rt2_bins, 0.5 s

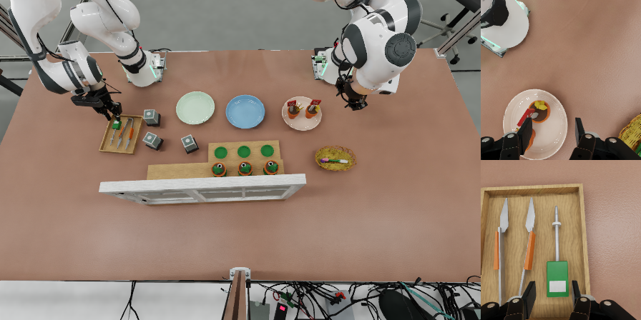R 289 -619 54, 35 -3 -94, -10 -100 -1, 46. L 327 420 242, -29 12 -95, 83 53 -19, 54. Camera 823 26 935, -33 -2 -94, 0 100 -2

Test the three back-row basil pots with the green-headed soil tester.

0 132 128 118 128 128 129 123 128 128 128 128 128 128 99
